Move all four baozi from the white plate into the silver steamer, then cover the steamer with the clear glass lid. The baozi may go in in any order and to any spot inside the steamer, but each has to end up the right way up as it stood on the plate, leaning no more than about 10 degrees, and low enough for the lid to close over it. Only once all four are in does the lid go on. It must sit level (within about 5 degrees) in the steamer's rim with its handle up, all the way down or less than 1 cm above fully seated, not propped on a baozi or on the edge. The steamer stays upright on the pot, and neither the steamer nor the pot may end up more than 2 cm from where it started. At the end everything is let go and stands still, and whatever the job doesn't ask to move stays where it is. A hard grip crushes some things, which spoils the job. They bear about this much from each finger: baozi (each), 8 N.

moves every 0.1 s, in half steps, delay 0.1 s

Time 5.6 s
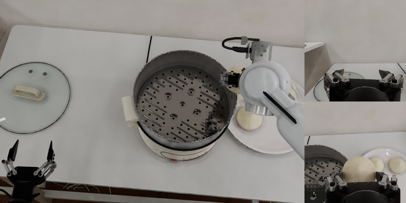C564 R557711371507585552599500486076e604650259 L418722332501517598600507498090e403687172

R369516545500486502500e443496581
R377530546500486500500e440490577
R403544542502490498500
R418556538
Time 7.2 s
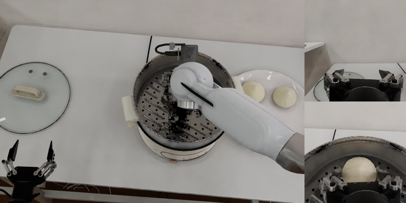C564 R523735386502585553600500496089e582652283 L418722332501517598600507498090e403687172

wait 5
R504474499
R508448497
R520406495500490500500
R533382491500480500500
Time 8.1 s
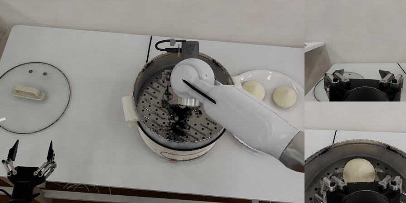C564 R523729385501586552600500498089e585649282 L418722332501517598600507498090e403687172

R572388484504476499500
R603410471504476499500e590420423
R635452457502480498500e588398411
R651474455501480496500
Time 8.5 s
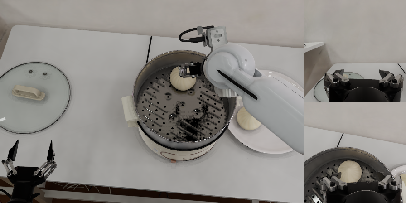C564 R534711380489585551599502517089e598636272 L418722332501517598600507498090e403687172

R657490450499480496500
R655492450499482496500
R650508449501480496500
R644522449502478498500
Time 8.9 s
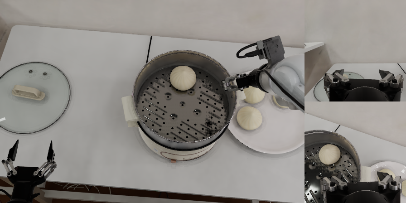C564 R560710370481585549594501535089e609620255 L418722332501517598600507498090e403687172

R629562452498478498500
R614588460498476498500e506504485
R578618467496474499500e493518521
R555636476495474497500
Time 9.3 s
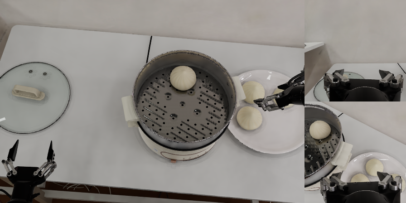C564 R582722362471584545585501553089e613621247 L418722332501517598600507498090e403687172

R520636485495478497500
R508632485495482497500
R496600488496484499500
R501576490496490499500
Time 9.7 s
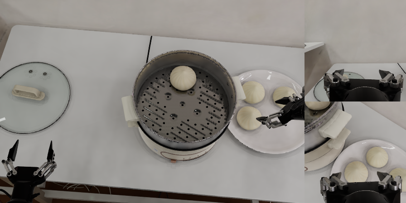C564 R587745361465585540576500565089e609628256 L418722332501517598600507498090e403687172

R499540496498494498500e491530511
R499518494e498518500
R498504498
R503504495
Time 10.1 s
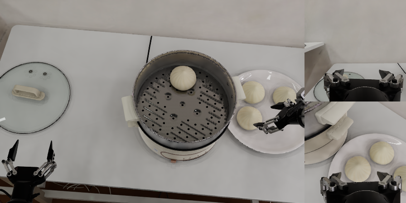C564 R586752360465586538573500569089e607633259 L418722332501517598600507498090e403687172

R503504495
R504504497
R502502498
hold
hold
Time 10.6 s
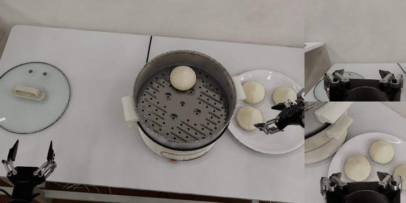C564 R587752360465586537573500568089e607634259 L418722332501517598600507498090e403687172

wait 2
R491524507
R482546515
R474560518
R473558520
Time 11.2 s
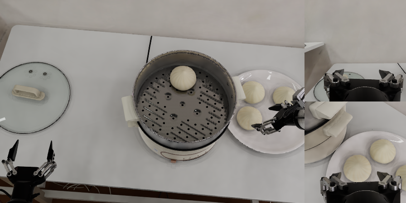C564 R585758362465586538573500568089e605637262 L418722332501517598600507498090e403687172

R478550517
R480544517
R486532512
R487522510
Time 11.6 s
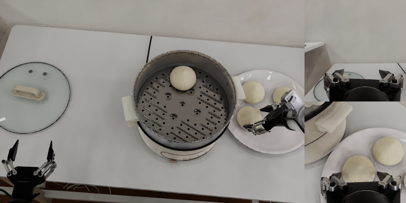C564 R582767365465586537573500568089e600643268 L418722332501517598600507498090e403687172

R491512507500500500487
R493506505500500500487
R494502503500500502490
Re501508496
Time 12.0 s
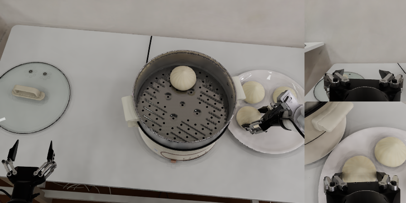C564 R581769366465586537573500568079e598645269 L418722332501517598600507498090e403687172

R508482501
R520464499
R535424505502504500500
R540392509502506500500
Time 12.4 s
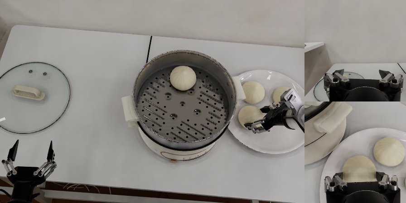C564 R583765365465586536573501568077e600643267 L418722332501517598600507498090e403687172

R532368510502510500500
R524360511504514499500
R506356511504514501500e541450432
R495354509504514501500e535460434
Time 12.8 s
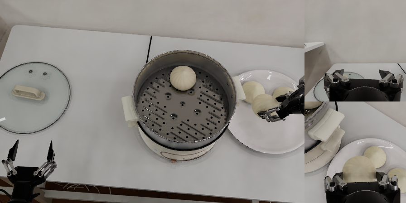C564 R588742365468587538578501562077e607631258 L418722332501517598600507498090e403687172

R467362511506516501500
R447372509506516501500
R436402507505508503500
R442426506504506501500
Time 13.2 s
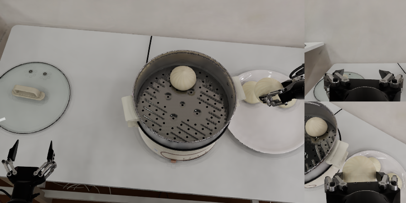C564 R581718366473586542585501553077e612624249 L418722332501517598600507498090e403687172

R470464504
R482482504e498484502
R500496502e499486504
R501494504
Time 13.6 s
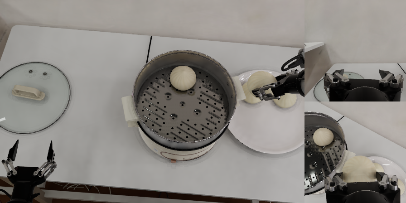C564 R576711366474586544586501551077e613622247 L418722332501517598600507498090e403687172

R499494504
R497496505
hold
hold
